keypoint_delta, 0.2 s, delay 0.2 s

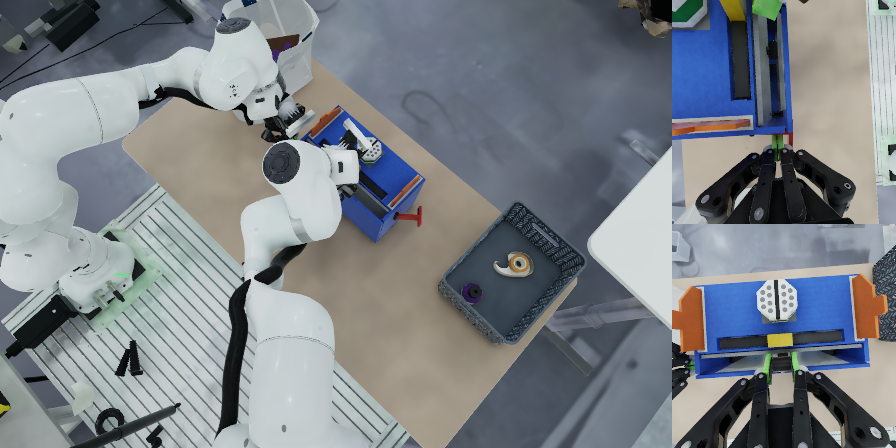R 17 975 413, 32 88 34, 72 0 -70, 27. L -105 1037 531, 27 93 -26, -70 0 -72, 0. Camera 1183, 0 96 29, 100 0 0

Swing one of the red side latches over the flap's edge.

R500500500520500482481500519 L501500498501500499501500499
